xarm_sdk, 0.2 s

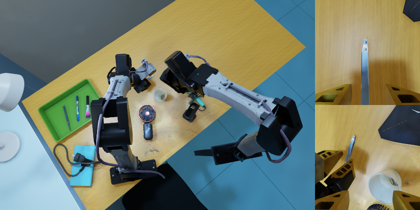R 338 11 125, 38 28 -88, -55 -70 -46, 40. L 402 110 23, 25 -49 -84, -88 -48 1, 29. Camera 48 107 868, 25 -4 -97, -18 -98 -1
right.set_servo_cartesian([338.0, 11.2, 125.0, -152.4, -6.3, -41.5])
right.set_gripper_position(359)
left.set_servo_cartesian([401.8, 110.5, 22.9, 179.0, -33.3, -61.0])
left.set_gripper_position(264)

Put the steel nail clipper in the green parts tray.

right.set_servo_cartesian([337.9, 11.2, 125.1, -152.4, -6.4, -41.4])
right.set_gripper_position(365)
left.set_servo_cartesian([402.3, 113.1, 13.0, 178.9, -31.9, -60.5])
left.set_gripper_position(274)
